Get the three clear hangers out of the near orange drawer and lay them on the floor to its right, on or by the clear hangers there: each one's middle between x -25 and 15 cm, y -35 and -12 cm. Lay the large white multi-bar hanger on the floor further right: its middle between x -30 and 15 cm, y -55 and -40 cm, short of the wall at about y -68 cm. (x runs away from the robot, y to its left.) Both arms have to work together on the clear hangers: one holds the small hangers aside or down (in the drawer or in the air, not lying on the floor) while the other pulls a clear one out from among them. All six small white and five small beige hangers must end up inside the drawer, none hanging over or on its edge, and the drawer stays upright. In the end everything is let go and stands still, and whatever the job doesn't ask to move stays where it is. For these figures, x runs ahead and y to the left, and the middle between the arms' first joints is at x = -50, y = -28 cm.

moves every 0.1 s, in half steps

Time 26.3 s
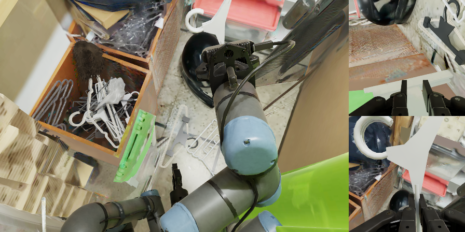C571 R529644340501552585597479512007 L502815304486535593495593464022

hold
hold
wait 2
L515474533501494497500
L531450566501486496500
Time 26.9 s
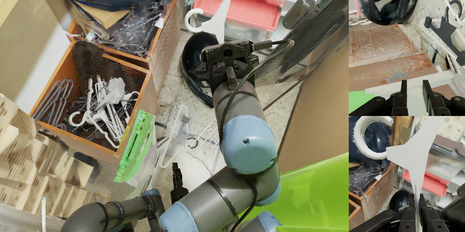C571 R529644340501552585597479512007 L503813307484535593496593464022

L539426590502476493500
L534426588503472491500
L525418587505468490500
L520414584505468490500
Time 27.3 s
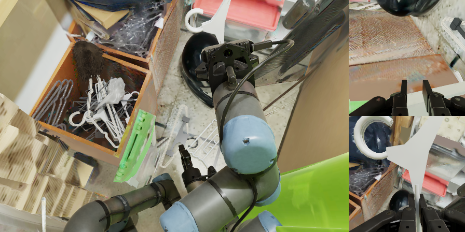C571 R529644340501552585597479512007 L509799323470534589507594466022

L508408580505468490500
L500404576504468488500
L485400568504468488500
L479398564504466488500
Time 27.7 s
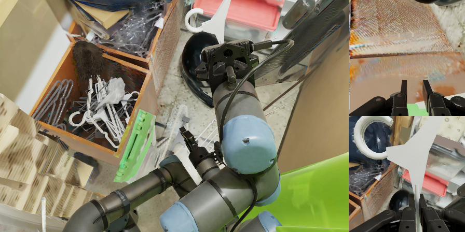C571 R529644340501552585597479512007 L509782336455535582520594471022

L463398555504468488500
L457396548504468488500
L443396536505468490500
L436398530505466490500
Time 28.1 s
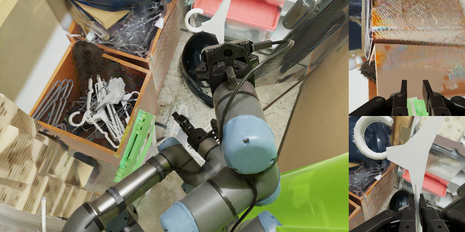C571 R529644340501552585597479512007 L501763344441536573531593479022

L427402520504468488500
L423404515504468488500
L418408507504468488500
L415410503505468490500
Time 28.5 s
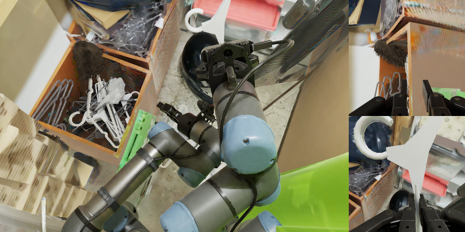C571 R529644340501552585597479512007 L487746347430539560540591489022

L411414498504468488500
L410416495504468488500
L408420489504468488500
L404422486505468490500
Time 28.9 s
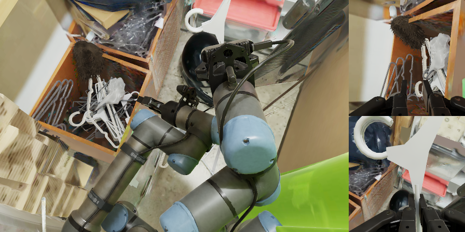C571 R529644340501552585597479512007 L471731346422542547548588500022

L404426484505468490500
L403426482505468490500
L402428478504468488500
L401430474504468488500
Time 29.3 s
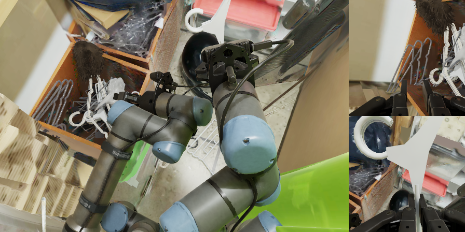C571 R529644340501552585597479512007 L453718343417547532552584512022

L400432472504466488500
L400434472505468490500
L435458484504478492500
L472484492501492497500
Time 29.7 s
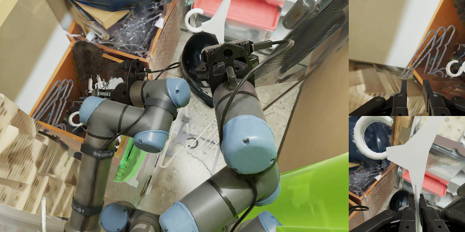C571 R529644340501552585597479512007 L438708339416551519554581523022

hold
hold
hold
hold
L495510497501498497500
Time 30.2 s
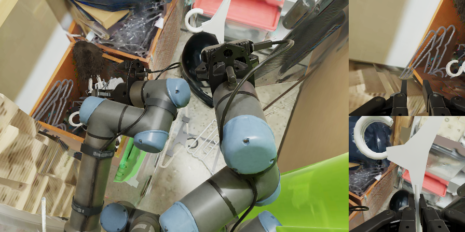C571 R529644340501552585597479512007 L438708339416551519554581523022

L487540494500492487500
L475584489502482474500
L466624488504474463500
L464654487510470454500
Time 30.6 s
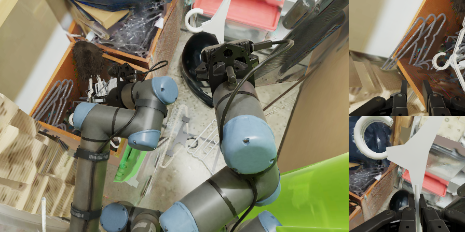C571 R529644340501552585597479512007 L434725337424564511564570532022

L467668490515470451500
L471672495519472449500
L477664501522474452500
L482648508525478456500
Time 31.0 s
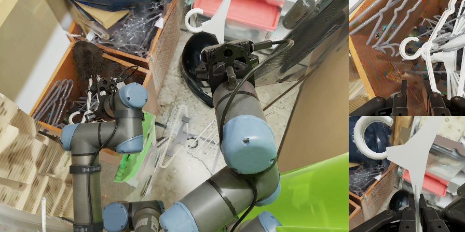C571 R529644340501552585597479512007 L429755337445583509574543551022

L489622510523482463500
L491592510520488472500
L494556506513492483500
L497524503506496494500
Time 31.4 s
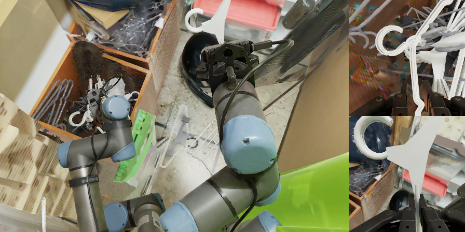C571 R529644340501552585597479512007 L428770338459590515576525560022

L499506503
hold
hold
hold
L497512499
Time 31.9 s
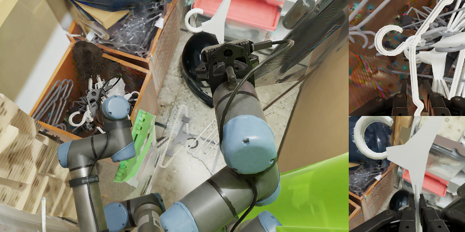C571 R529644340501552585597479512007 L427771338459590515576525561022

L494522500496500499500
L491532499494498500500
L492532501494498500500
L491534499494498500500
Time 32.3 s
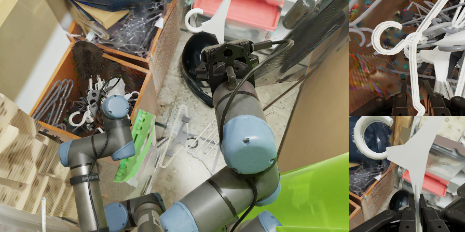C571 R529644340501552585597479512007 L426776338459590512575527560022

L494524500
L492522501
L490524501
L486530503
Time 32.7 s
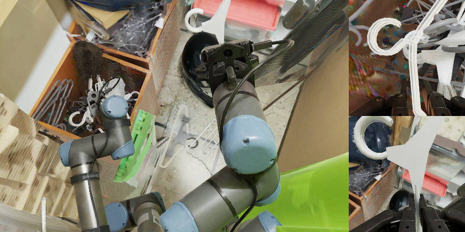C571 R529644340501552585597479512007 L425780338459590510575527560022

L491520503
L494516502
L496514501
L492522501500500500493
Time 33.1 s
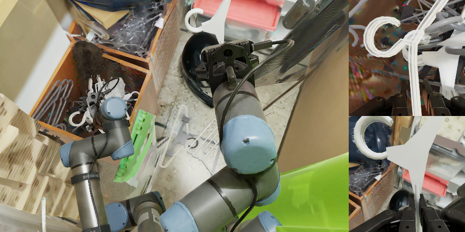C571 R529644340501552585597479512007 L423784339459590510575527560022

L490524501500500500493
L490524501500500500493
L492518503
L496510501
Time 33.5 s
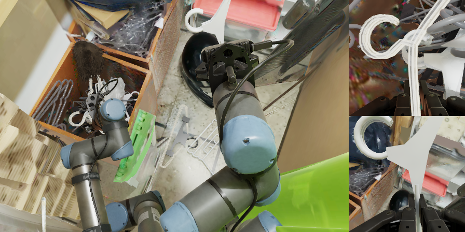C571 R529644340501552585597479512007 L422787339458590511575527560015

L498506501
L500502500500500500485
L500502500500500500485
L500500500500500500486
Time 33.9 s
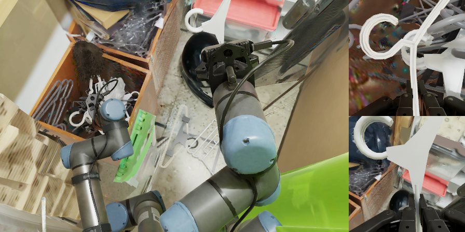C571 R529644340501552585597479512007 L422788339458590511575527560009

L500500500500500500490
L500500500500500500490
L500500500500500500490
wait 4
L500488500
L500476500
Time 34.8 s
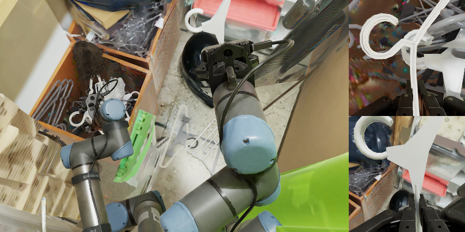C571 R529644340501552585597479512007 L422787339458590511575527560009

L500432500
L500398500
L500372500
L500374500
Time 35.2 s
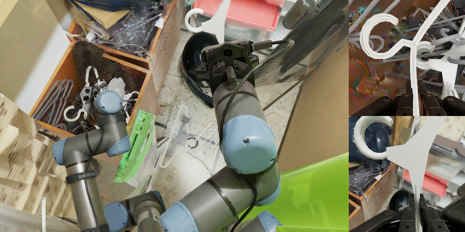C571 R529644340501552585597479512007 L422769339458590511575527560009

L516380490501508502490
L532386481503516501490
L556398466503526503490
L568404458505528503490
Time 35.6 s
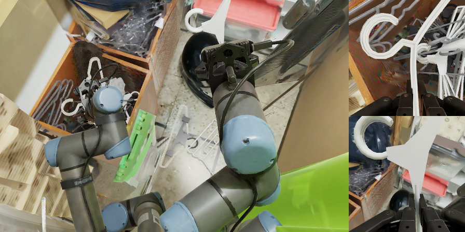C571 R529644340501552585597479512007 L428749335459590516581528552009

L579412452504530505490
L578414450506530504490
L580414450504530505490
L580416448505530503490
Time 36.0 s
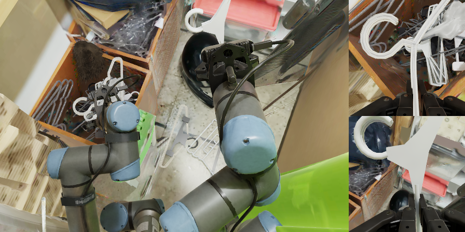C571 R529644340501552585597479512007 L443733326460588526588529537009

L582416449503530503491
L582418449506530504491
L584418449506530504490
L582420449506530504491
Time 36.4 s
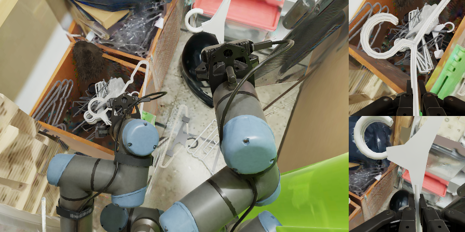C571 R529644340501552585597479512007 L458718317464586536593530520009

L584420449503530503490
L584420449504530505491
L552450468503520503490
L521478487503508501491
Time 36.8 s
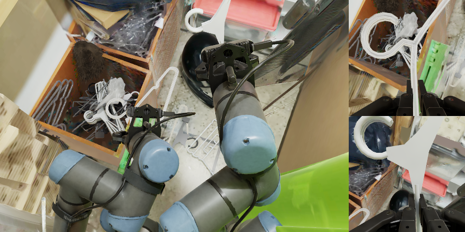C571 R529644340501552585597479512007 L470706309469584543595532506009

hold
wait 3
L507508508
L524528532499498498490
L550562566497494497491
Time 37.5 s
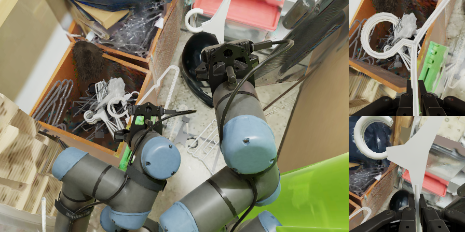C571 R529644340501552585597479512007 L472709313469585543595531507009

L574600595496492495491
L597638613494488494491
L611674617494486494491
L621710609494484494491
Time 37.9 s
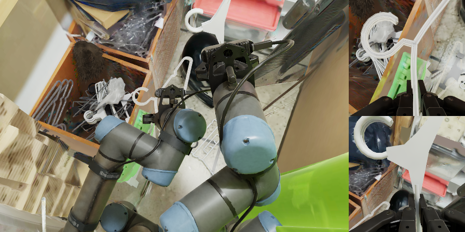C571 R529644340501552585597479512007 L490735333469587537595528514009

L624742591494482494490
L619766565494482494491
L606782534492480496491
L587784502493480498491
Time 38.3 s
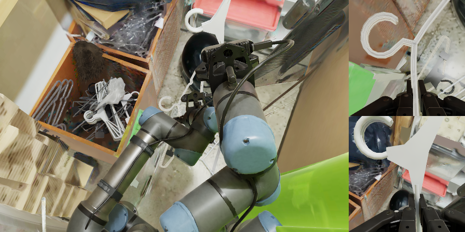C571 R529644340501552585597479512007 L510783344468590530594526524009

L565778474494480500491
L545758451496480499491
L524732435496482501491
L507696428496484501490
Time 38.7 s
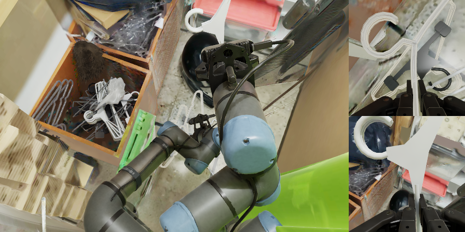C571 R529644340501552585597479512007 L518829335464591523590527535009

L496658432499488503491
L492614444498492501491
L494570462500494500491
L496530482
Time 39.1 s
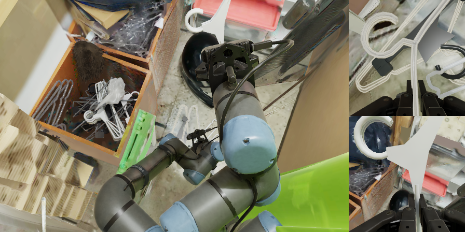C571 R529644340501552585597479512007 L517848326463591520588527539009

L500508494
hold
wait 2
L500512500
L500524500
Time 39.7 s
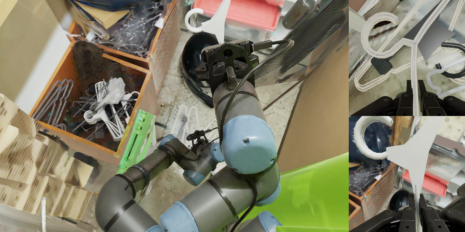C571 R529644340501552585597479512007 L517850326463591521588527540009

L500534500
L497526499
L497522499
L497518499
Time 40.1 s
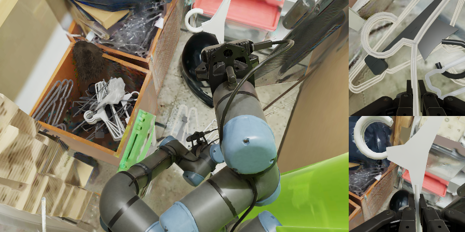C571 R529644340501552585597479512007 L517854326463591521588527540009

L500516500
L500508500
L500504500501500502514
L500502500501500502513
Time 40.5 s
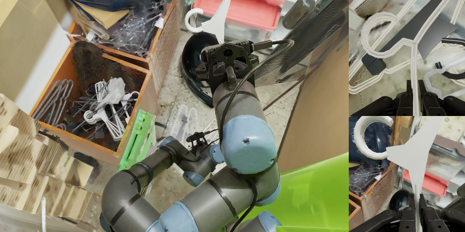C571 R529644340501552585597479512007 L517856326462590521588527540014

L500500500500500500513
hold
hold
hold
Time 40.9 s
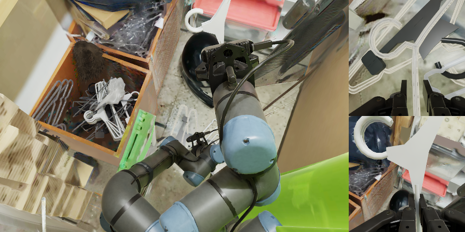C571 R529644340501552585597479512007 L517856326463590521588527540022

hold
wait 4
L510470492499506504500
L522438484501510508500
L519432481503522516500
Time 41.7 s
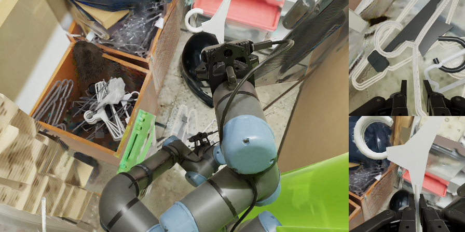C571 R529644340501552585597479512007 L519849324461589522588530536022

L503452484505528521500
L490468484505536526500
L487470485503536527500
L486470484503536527500
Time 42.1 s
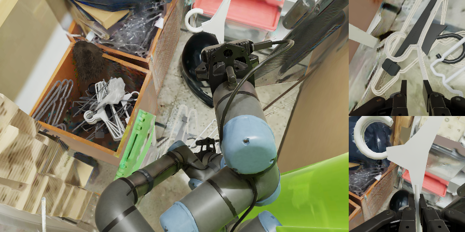C571 R529644340501552585597479512007 L518843321453582534588543518022

L484472484505536526500
L484472482505536526500
L484472482505536526500
L484472482505536526500
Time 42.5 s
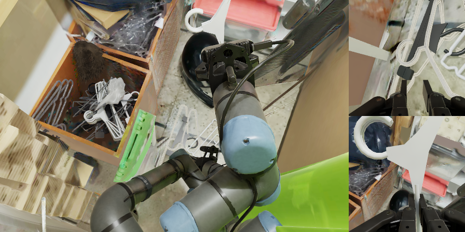C571 R529644340501552585597479512007 L514838318450573547582557500022

L484472482505536526500
L484472482505536526500
L486472484505536526500
L485472482505536526500
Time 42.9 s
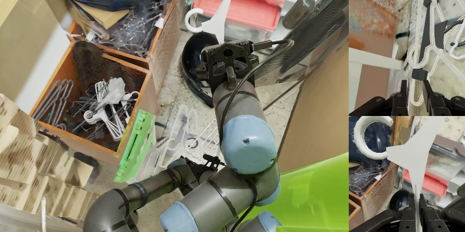C571 R529644340501552585597479512007 L511833315451563560570570484022

L484472484505536526500
L484472482505534528500
L484472484503536528500
L485472482503536527500
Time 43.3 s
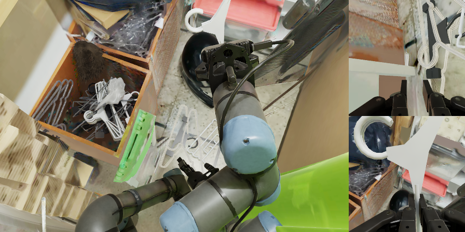C571 R529644340501552585597479512007 L508828312455553572552581472022

L485472482503536527500
L485472482505536526500
L486472484505536526500
L486472484505536526500
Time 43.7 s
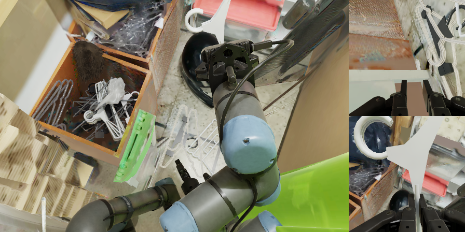C571 R529644340501552585597479512007 L506823309465545582531588465022

L486472484505534526500
L485472482505536526500
L485472482505536526500
L487472481505536526500
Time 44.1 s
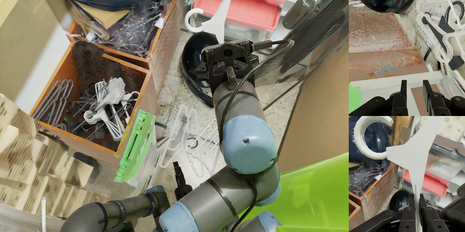C571 R529644340501552585597479512007 L503818306478538590508592463022

L487472481505536528500
L492482488504522518500
L496494495501510508500
hold
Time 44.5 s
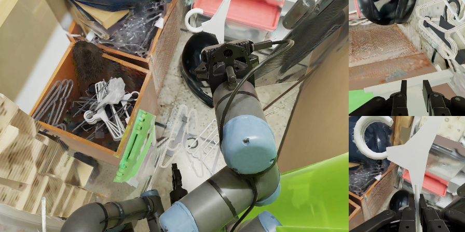C571 R529644340501552585597479512007 L502815304486535593494593464022

hold
hold
hold
R465530520493496498493
R371614569473482494493
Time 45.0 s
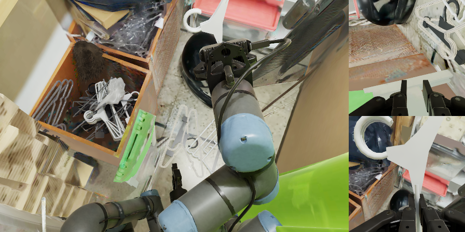C571 R525648343500555584597479514007 L502815304486535593494593464022

R248740617446466489493
R297696587454472490493
R261764566443468488493
R360662528464482493493
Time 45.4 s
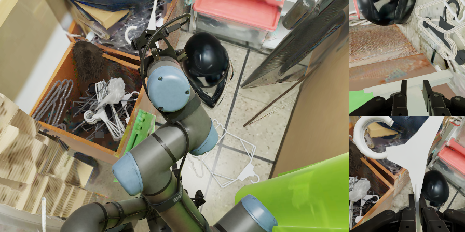C571 R486688358490578562590481539007 L502815304486535593494593464022

R258812520434470484493
R367678500463484489493
R291814467435474482493
R391670471465488491493
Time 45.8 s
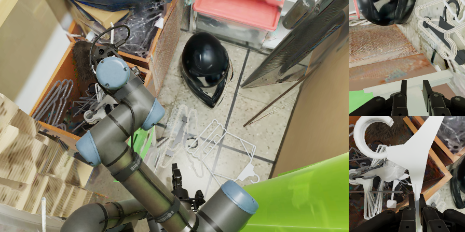C571 R454732357491594532583489555007 L502815304486535593494593464022

R344774430441482482493
R381736418448486484493
R401706426454488484493
R455606454476496491493
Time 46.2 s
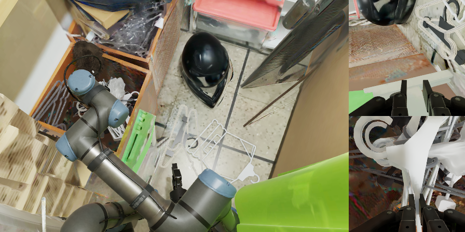C571 R434771345499600503577499564007 L502815304486535593494593464022

R486534484492498496493
R489528487495498497493
hold
hold
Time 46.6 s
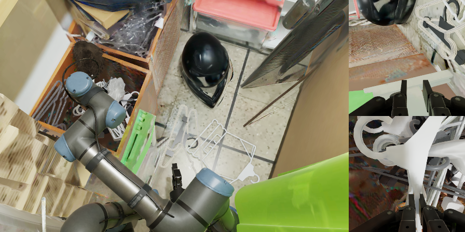C571 R432775343500600500577500564007 L502815304486535593494593464022

hold
hold
hold
hold
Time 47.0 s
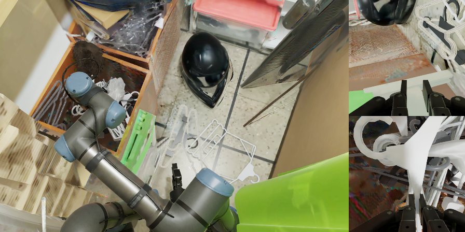C571 R432775343500600500577500564007 L502815304486535593494593464022

hold
hold
hold
R505510496
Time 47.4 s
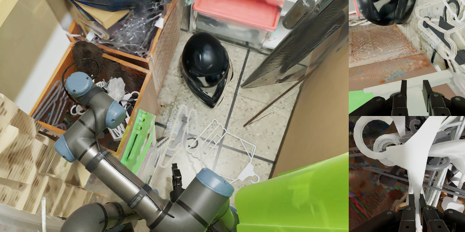C571 R432775343500600500577500564007 L502815304486535593494593464022

R513520494
R518526492
R519526494
R520526496
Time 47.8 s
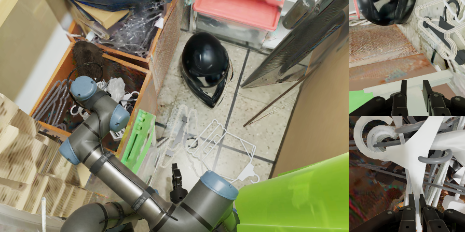C571 R435779341500600500577500564007 L502815304486535593494593464022

R518524496
R510522499
R504524499
R500520500
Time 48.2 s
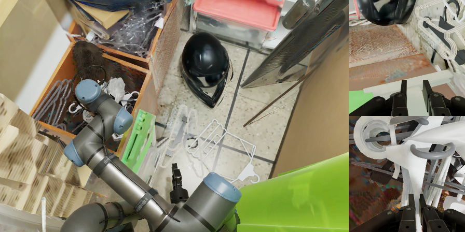C571 R437783341500600500577500564007 L502815304486535593494593464022

R502514499
R501504502
hold
R500500500500500500515
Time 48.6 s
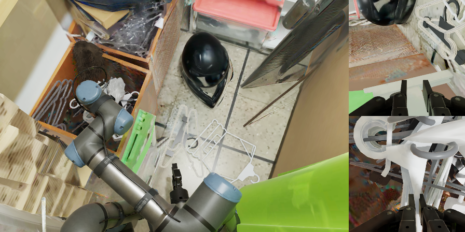C571 R437784341500600500577500564007 L502815304486535593494593464022

R500502500500500500515
R500502500500500500515
R501500502500500500506
hold
